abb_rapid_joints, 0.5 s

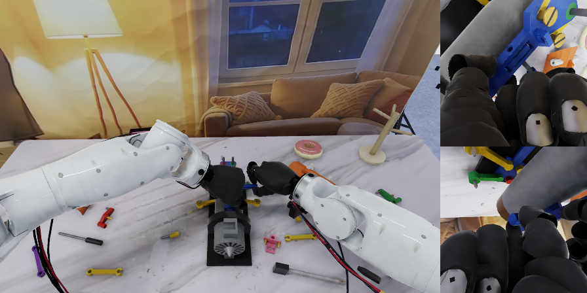R joints -57 -42 29 -91 -22 -4 -4, 510 -91 144, 7 61 -79, -99 -2 -10, 9, tips -49 -119 188, -38 -135 193, -50 -116 104, -25 -109 113, -14 -106 108. L joints 26 -63 -7 -76 95 -45 20, 478 -28 141, 21 -3 -98, 1 -100 3, 19, tips -17 122 206, -6 138 204, -23 116 122, -2 109 119, 11 106 111. Camera 88 -19 703, 71 2 -70, 1 -100 -2
T_ROB_R: MoveAbsJ [-57.3,-41.8,29.2,-90.7,-21.7,-3.6,-4.1], vmax, fine, tool0;
T_ROB_R: g_MoveTo 9.0;
T_ROB_R: Set_thumb [-48.7,-119.1,187.7];
T_ROB_R: Set_index [-38.3,-135.1,192.7];
T_ROB_R: Set_middle [-49.8,-115.8,103.7];
T_ROB_R: Set_ring [-25.4,-108.7,112.9];
T_ROB_R: Set_little [-14.0,-106.4,107.5];
T_ROB_L: MoveAbsJ [26.2,-63.1,-7.1,-76.0,94.8,-45.3,20.2], vmax, fine, tool0;
T_ROB_L: g_MoveTo 18.9;
T_ROB_L: Set_thumb [-16.9,122.5,206.4];
T_ROB_L: Set_index [-6.3,138.2,203.7];
T_ROB_L: Set_middle [-23.3,116.2,121.6];
T_ROB_L: Set_ring [-2.4,109.3,119.1];
T_ROB_L: Set_little [11.3,105.9,111.3];

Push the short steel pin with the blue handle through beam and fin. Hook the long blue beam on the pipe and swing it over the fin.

T_ROB_R: MoveAbsJ [-57.6,-41.7,29.1,-90.7,-21.9,-3.6,-4.3], vmax, fine, tool0;
T_ROB_R: g_MoveTo 0.0;
T_ROB_R: Set_thumb [-48.9,-119.1,187.7];
T_ROB_R: Set_index [-38.4,-135.3,192.8];
T_ROB_R: Set_ring [-25.4,-108.7,112.8];
T_ROB_L: g_MoveTo 0.0;
T_ROB_L: Set_thumb [-17.7,122.6,206.5];
T_ROB_L: Set_index [-6.4,138.3,203.8];
